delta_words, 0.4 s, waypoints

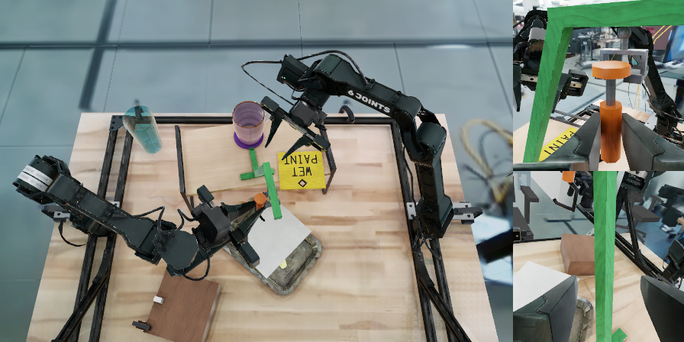R 38 776 419, -59 28 -75, -80 -28 53, 44. L -7 726 259, 80 2 60, 60 0 -80, 14. Camera 1072, -1 91 43, 100 1 0

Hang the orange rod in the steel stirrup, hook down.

R right 0 open 1 L right 9 away 2 tipaway 0 close 14
